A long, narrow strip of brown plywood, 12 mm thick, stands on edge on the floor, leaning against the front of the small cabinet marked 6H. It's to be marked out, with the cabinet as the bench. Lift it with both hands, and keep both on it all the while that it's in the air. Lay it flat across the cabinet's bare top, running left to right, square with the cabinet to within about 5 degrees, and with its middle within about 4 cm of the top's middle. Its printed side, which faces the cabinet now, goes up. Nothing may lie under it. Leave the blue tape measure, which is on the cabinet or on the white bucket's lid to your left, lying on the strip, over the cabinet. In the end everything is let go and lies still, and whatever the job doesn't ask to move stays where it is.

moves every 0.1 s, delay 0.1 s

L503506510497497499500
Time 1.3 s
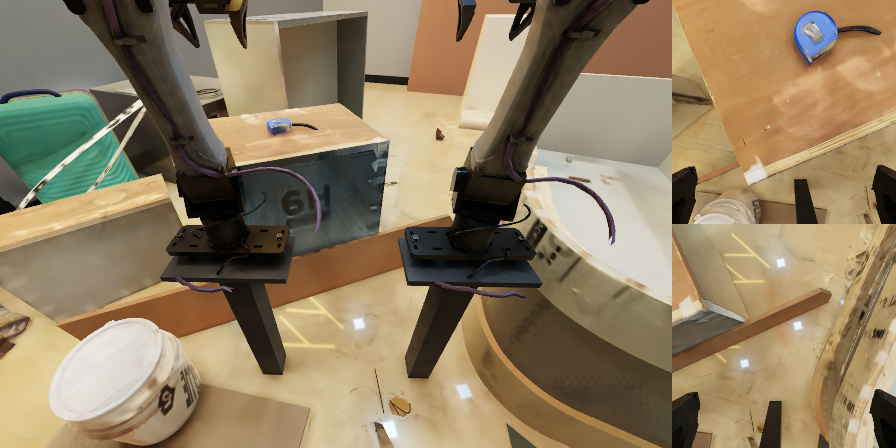C541 R566517398502590545600499496090 L442520401500590544600502495089

L506512519495494499500
L510519531493491498500
L510518537493487498500
L507511536496486498500
L507509536496485498500
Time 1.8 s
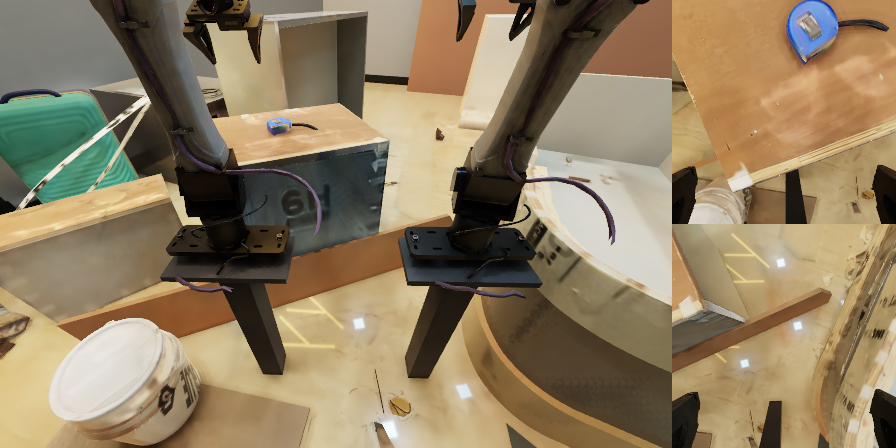C541 R566517398502589545600499496090 L446529411500595532600500501089

L507510535495485498500
L509513537494484498500
L507511525494487498500
L507513522493487498500
L507513523492487498500
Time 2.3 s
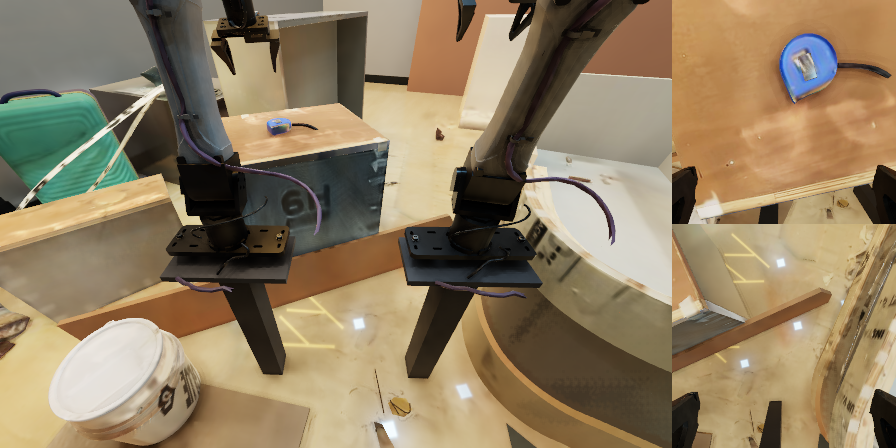C541 R566517398502589545600499496090 L450536425498597525599498516089

L509517529491486498500
L508516520491489499500
L507521515490488499500
L507521514490487498500
L508525519489486498500
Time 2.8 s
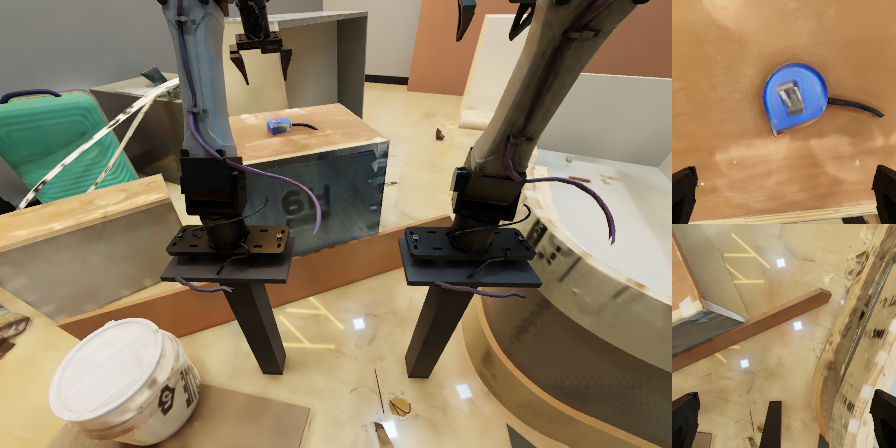C541 R566517398502589545600499496090 L453543437498599516596497529089

L506522513490489498500
L505524505489490498500
L504521497490491498500
L504518499491491498500
L504519499492492498500
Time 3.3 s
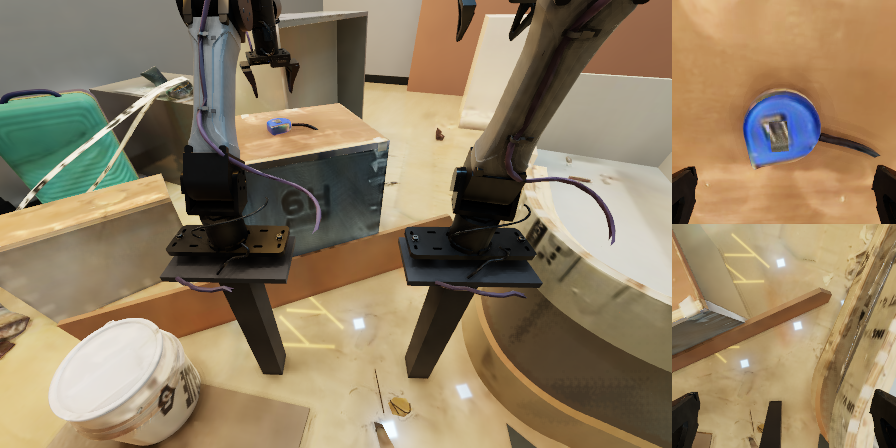C541 R566517398502589545600499496090 L454553444498600508592499540089

L504515499493493499500
L504513495493494499500
L504510495494495499500
L503509494494496499500
L503510494494496499500
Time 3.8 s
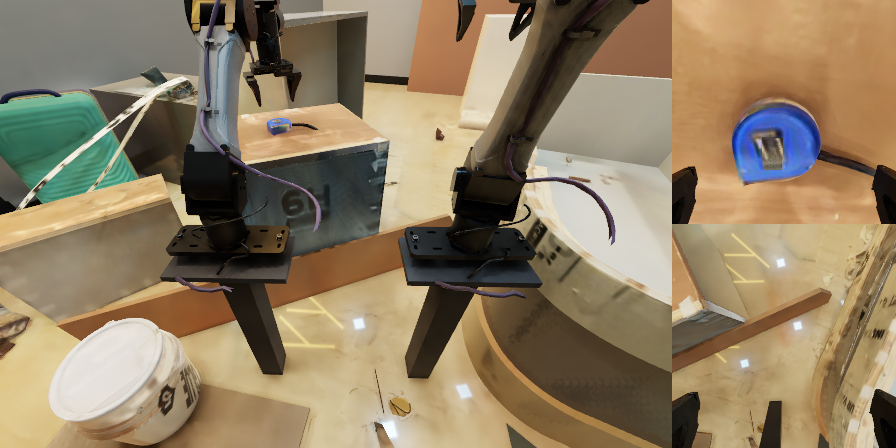C541 R566517398502589545600499496090 L455558445499600504589500545089

L503511495494496499500
L503511495494496499500
L503508495495497499500
L502505495496498499500
L502502495496499499500
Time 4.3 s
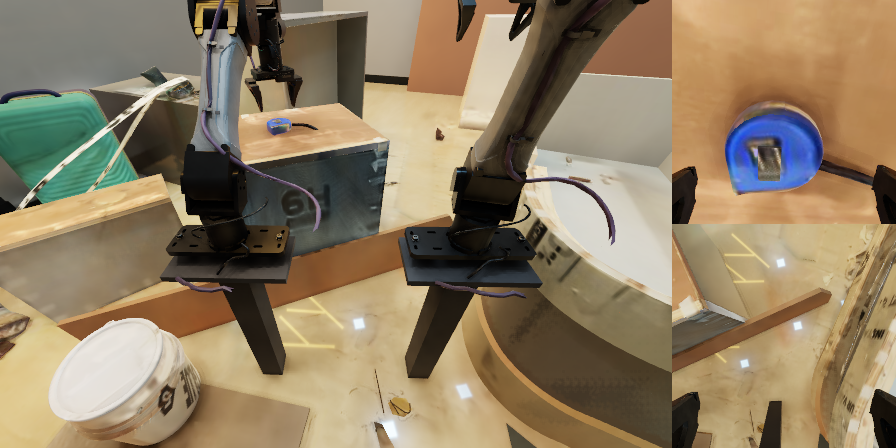C541 R566517398502589545600499496090 L455561445499600501588500548089

L502502495497499499500
L502502495497499499500
L502502494496499499500
L501502494496499499500
L501502494496499500500
L501502494496499500500
L501502494496499500500
L501502494496499500500
L501502494496499500500
L501502494497499500500
L501501495
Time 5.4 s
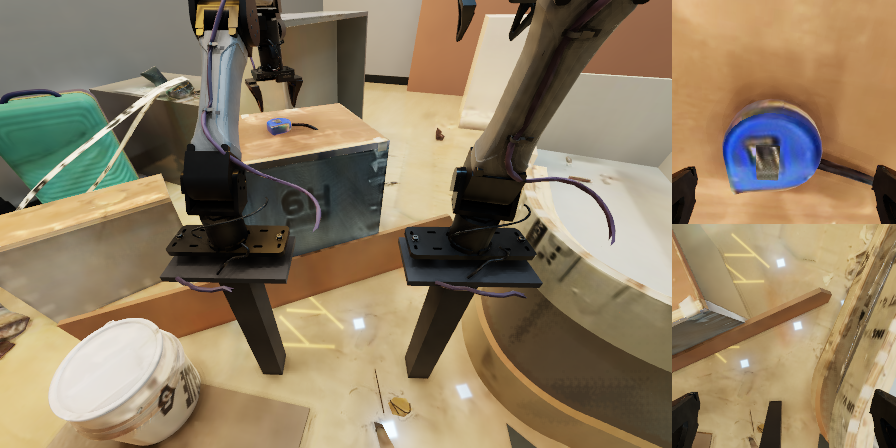C541 R566517398502589545600499496090 L455562445500600500587501548089

L501500497
L501500497
L501500497
L501500497
L501500498
L501500498
L501500498
L501500498
L501500498
L501500498
L501500498
L501500498
L499508493499496499500
L497516489499492500500
L496519491500493500500
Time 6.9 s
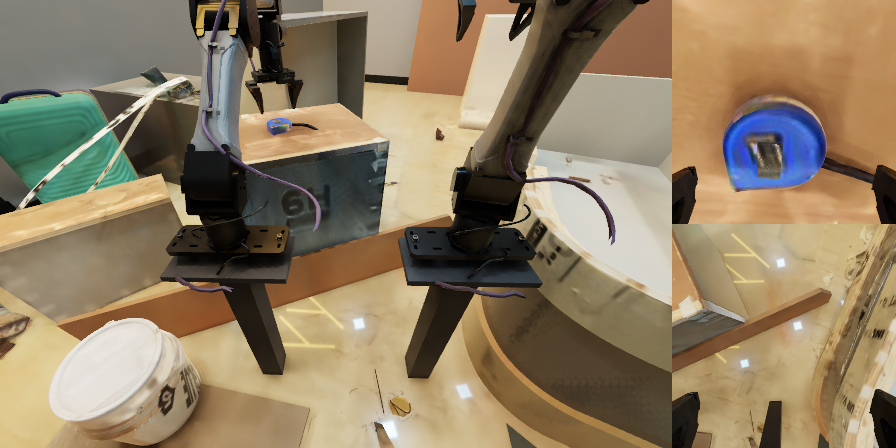C541 R566517398502589545600499496090 L456567441499600493586504551089

L497508501505495500500
L498497510510497499500
L498494511510498499500
L498493508509498499500
L499494508508499500500
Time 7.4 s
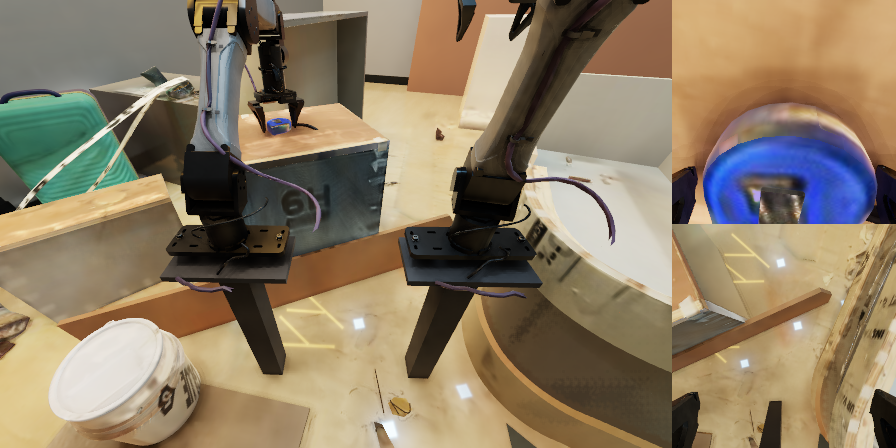C541 R566517398502589545600499496090 L456575440500600492584505554089

L499495506507499500500
L498497506506499500500
L497498505505499500500
L498500505505499500500
L498502504504499500500
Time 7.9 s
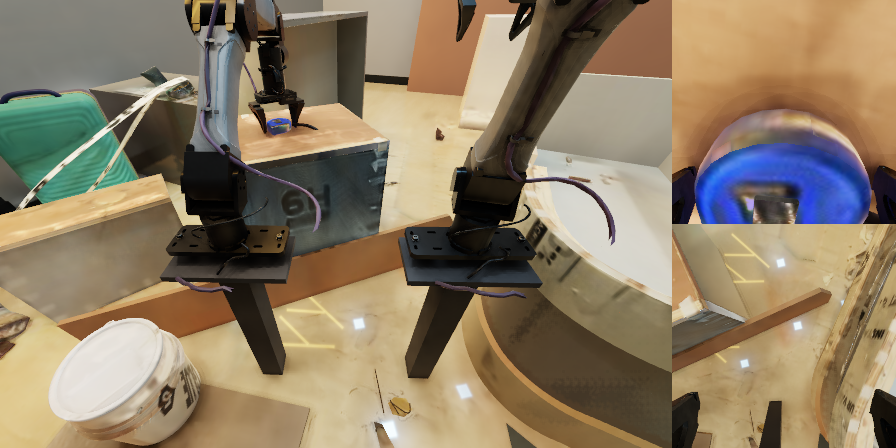C541 R566517398502589545600499496090 L456575440500600495584503554089

L497502504504499500500
L497502504503499500500
L497501504503499500460
L497501503503499500460
L497501502502500500460
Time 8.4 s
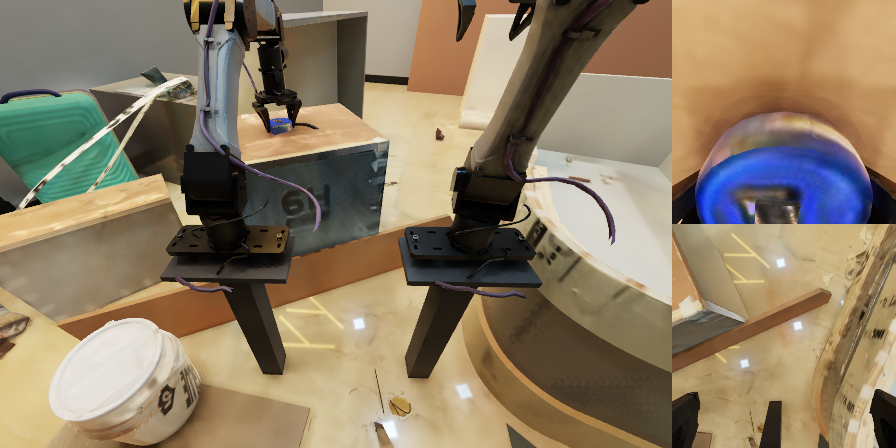C541 R566517398502589545600499496090 L456575441501600496584501554071

L497501501502500501460
L497501501502500501460
L497501501
L496501501
L496501501
L497501501
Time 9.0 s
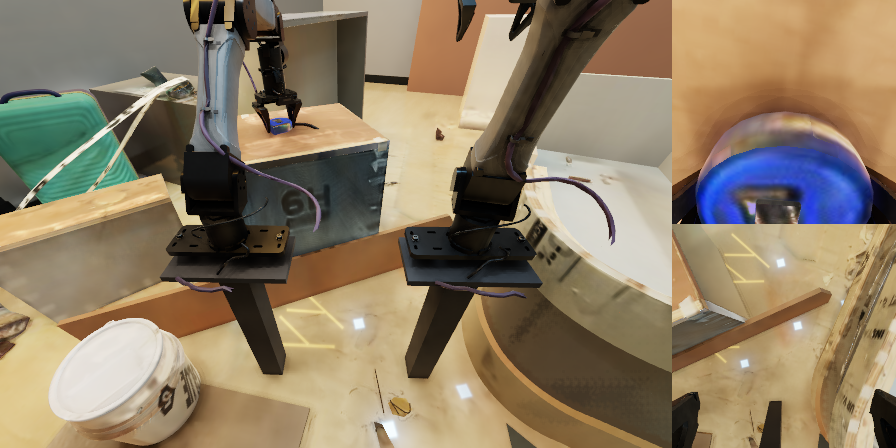C541 R566517398502589545600499496090 L456575441501600497584501554071

L497501501
L497501501
L496501501
L497501501
R500510505499503500500 L497489501
R500520511497506501500 L497477501
R501531517496510501500 L494463497501499501490
R500535522496512501500 L490450494502498501490
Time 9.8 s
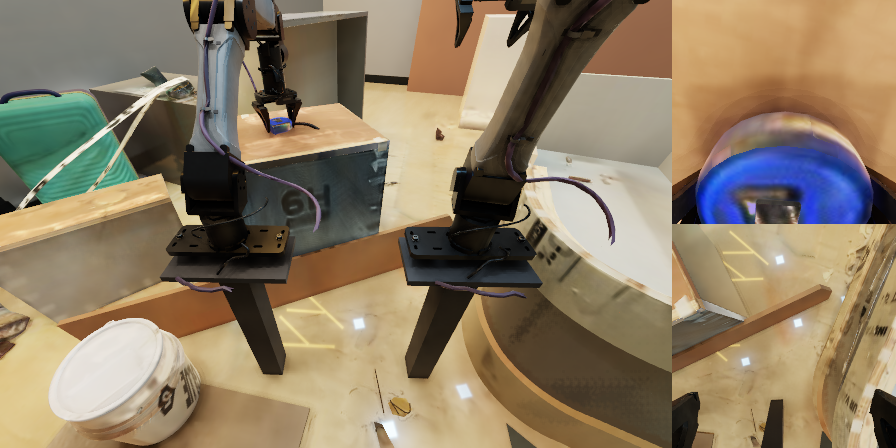C541 R566522399503591542600500492090 L456572441501600497584501554071

R501532522497512501500 L489451490
R502531523497513501500 L481458478501495501490
R502531524498514501500 L474461469501492501490
R501536525497515501500 L469461462503489501490
R501528519498512500500 L475467471503491501490
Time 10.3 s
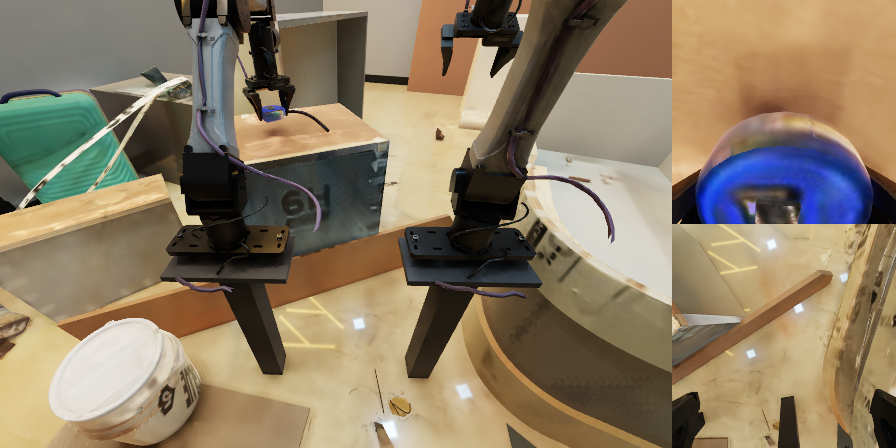C541 R566537407507594534598501478090 L450563434501600495580502559071

R501527518498512500500 L476474473504492501490
R501528518498513500500 L476480473504492501490
R500536520497514500500 L472483465503490501490
R500531515497511500500 L476481476505492501490
R500531515497511500500 L475480478507492501490
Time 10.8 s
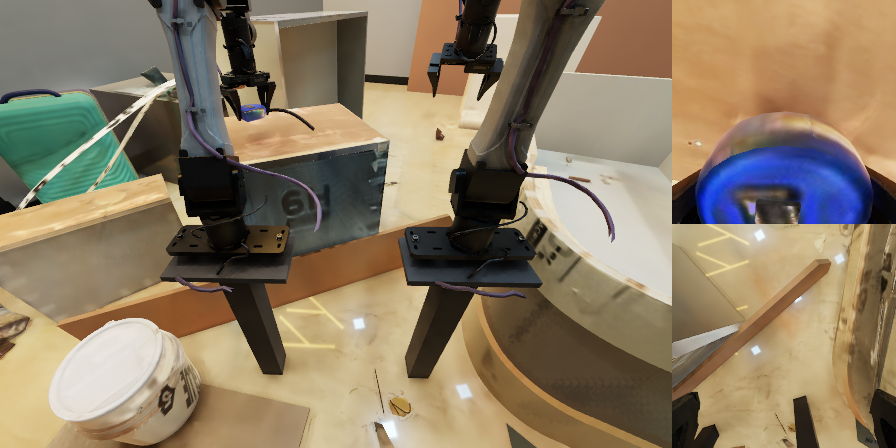C541 R566550413510596527594500465090 L441559421502600492573504568071

R501530516497512500500 L475482477507492502490
R499537518496514501500 L472485469505491502490
R499532513496511501500 L476485477505492502490
R499532511496511500500 L476486477505493502490
R499532512496512500500 L475488475505493502490
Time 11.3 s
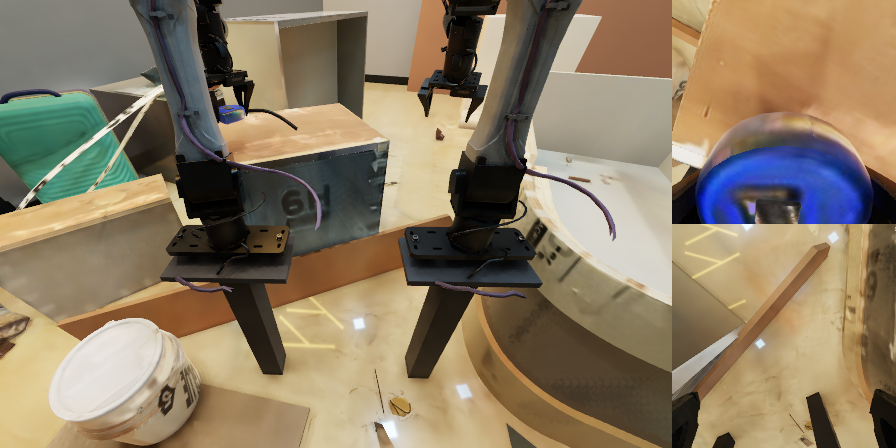C541 R566562418512597521588500453090 L432557411502600495564503577071

R498539514495513500500 L472489467504492502490
R498533511496511500500 L476488474505494502490
R499531511497511500500 L477488475505495502490
R499530513497512499500 L476491474505495502490
R498538514496513500500 L473493468504494502490
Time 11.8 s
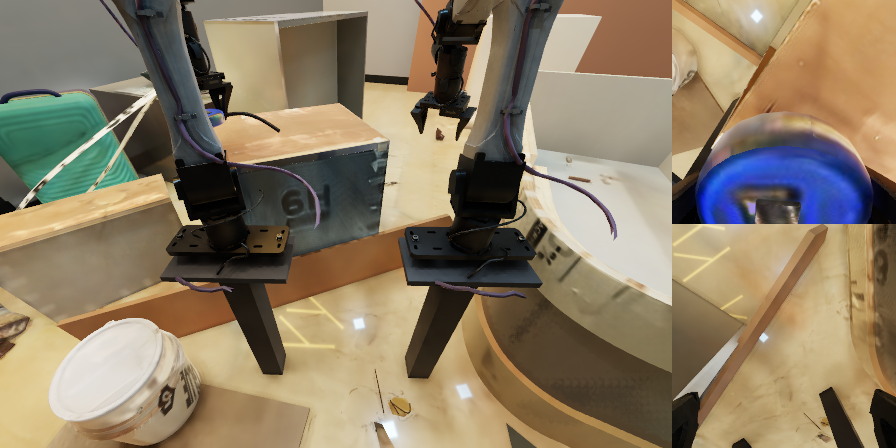C541 R566575422513598514581498442090 L423557399503600495554502584071

R498531511496511499500 L478492475504496502490
R498529512497511499493 L478491476504496503490
R498528514497512499493 L477492474504496503490
R498535515496513500500 L473494467503495503490
R498530510496511500500 L477493473503496503490
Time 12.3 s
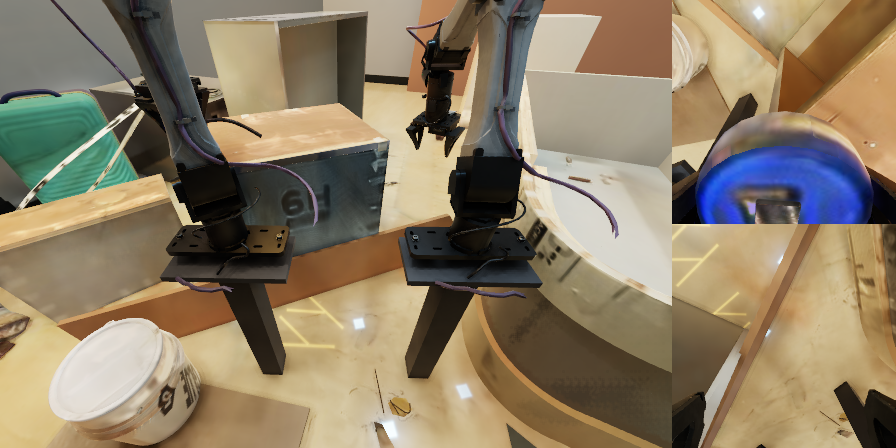C541 R565589427513599507573495432084 L413557387504600496543502590071

R497531506495511500495 L478493474503497503490
R496532508496512500495 L477494473503496503490
R495538511495513500500 L474496467503495503490
R496532506495510500500 L478495473503496503490
R495533503494510500494 L480496474503497503490
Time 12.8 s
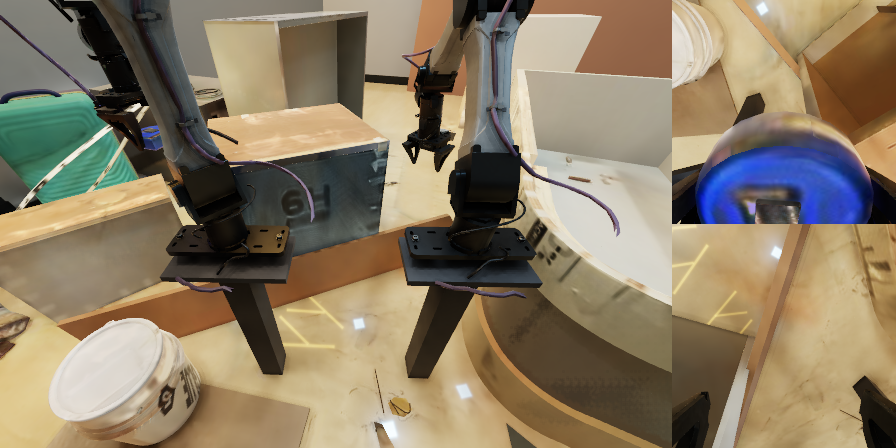C541 R564604430512599500563492423079 L404558375505600496531502595071

R495533503495511500494 L479497472503497504490
R494540506494513501500 L476499467503495504490
R494534501494510501500 L480498473503497504490
R493535498493511501500 L480499474503497504490
R492535498493511501500 L480502472503497504490
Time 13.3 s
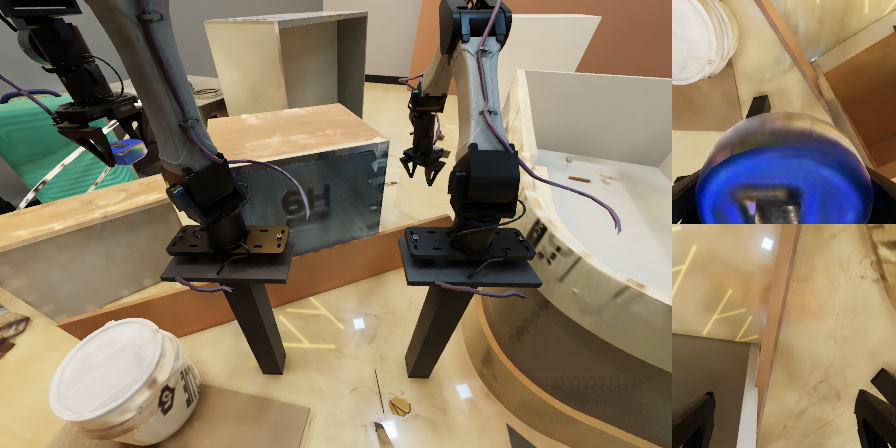C541 R564616432511599494553489416074 L396560364505600498522501597071

R492541501493513501500 L477505466502495504490
R492535495492510502500 L482503474502497504490
R492536491491510502495 L483506475501498504490
R492536491492509502495 L482510473501497503490
R491541493492510501500 L480515466501495503490
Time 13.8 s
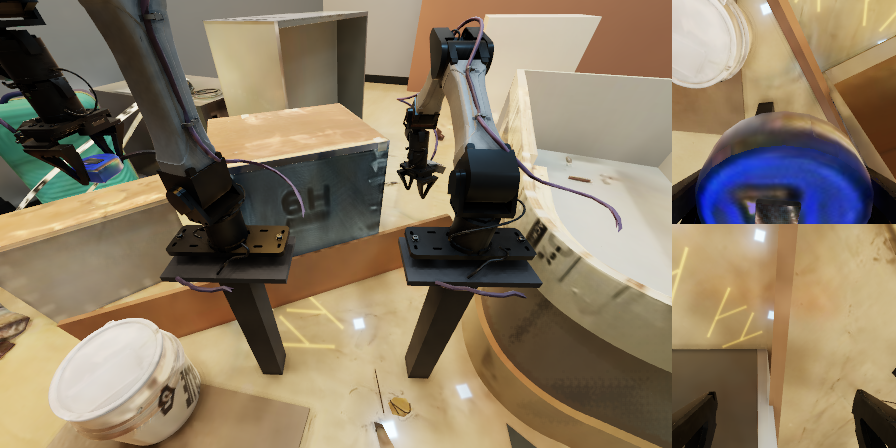C541 R563630436509599490542487410069 L390563352504600499512500599071

R492534489492508501500 L483512473501496502490
R492532488493505501500 L485516474501497502490
R492530489494502500500 L485518473500497503490
R492533492495501500500 L484523468500495503490
R492529492495501500500 L486518474500496503490
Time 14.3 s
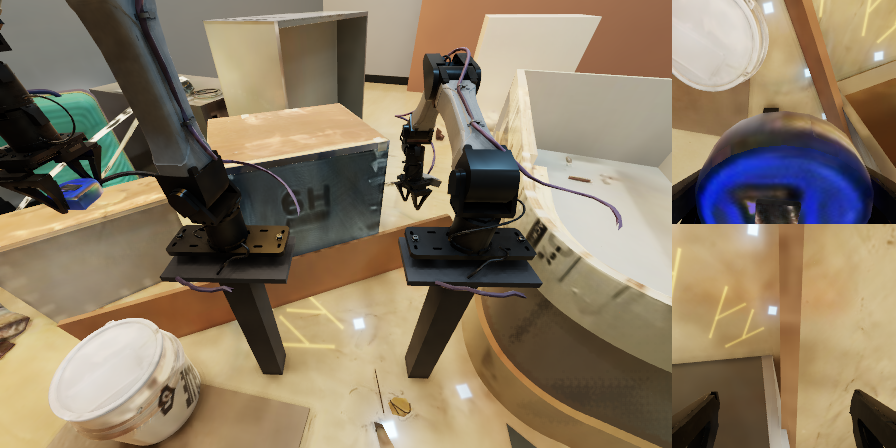C541 R561642436507599486537484408069 L385571340504600500500500600071

R493526490495501500500 L486519475500496503490
R494522491496501500500 L487522474500496504490
R495522493497500500500 L488527468500494503490
R495519492496500500500 L491522474500495503490
R495514491496500500500 L490522476500496503490
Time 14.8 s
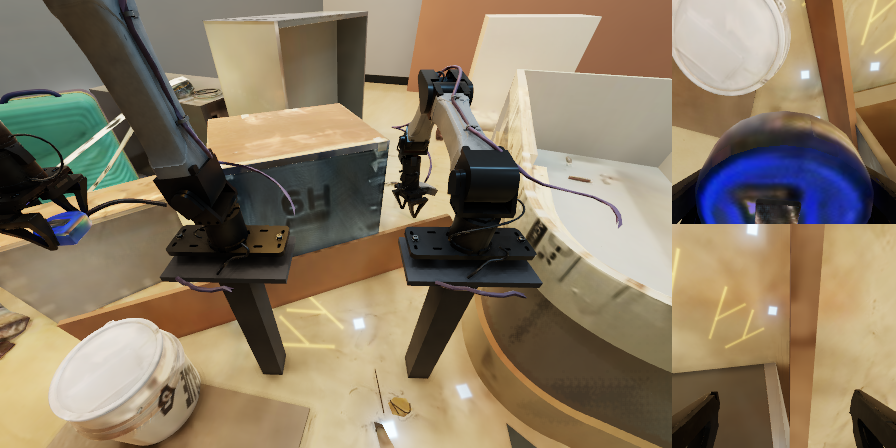C541 R560650436507599486536484408069 L383581329505600501489500599071

R495509490496500500500 L490524476500496504490
R495506490496500500500 L491531471500494504490
R495506490496500500500 L494525476500495503490
R496506489495500500500 L492524477499495504490
R496505489495500500500 L490525476499495505490
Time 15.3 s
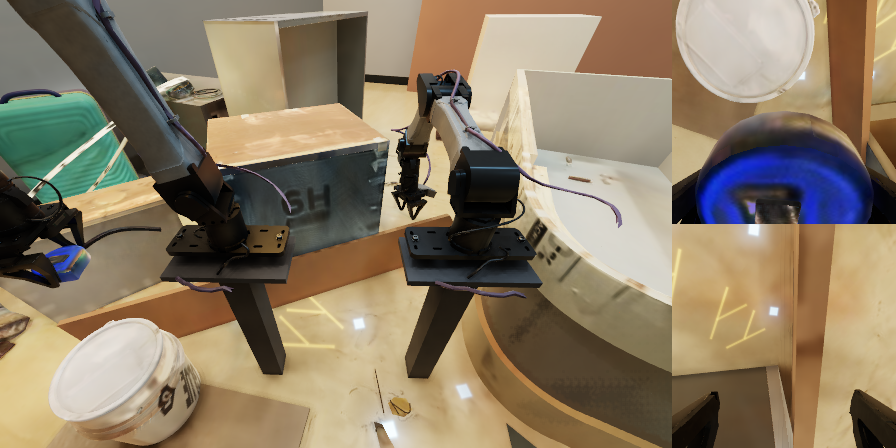C541 R560651436507599486536485408069 L382591320505600501480500598071

R496505489495500500500 L491531470499493504490
R496505489495500500500 L494525475499495503490
R496505489495500500500 L493526477499495503490
R496505489495500500500 L492528478499495504490
R496505488495500500500 L493535474499493504490
